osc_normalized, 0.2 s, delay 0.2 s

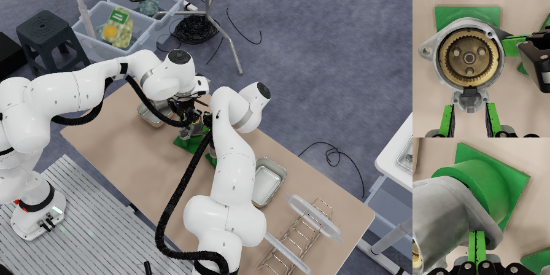R 610 62 93, -29 51 -81, 39 -71 -59, 0. L 548 112 169, 0 0 -100, 15 -99 0, 34. Camera -37 -475 1303, 42 35 -83, 64 -77 0

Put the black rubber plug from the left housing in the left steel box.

[0.000, 0.000, 0.000, 0.000, 0.000, 0.000, 0.99, 0.000, 0.002, -0.001, 0.000, 0.000, 0.000, 0.25]
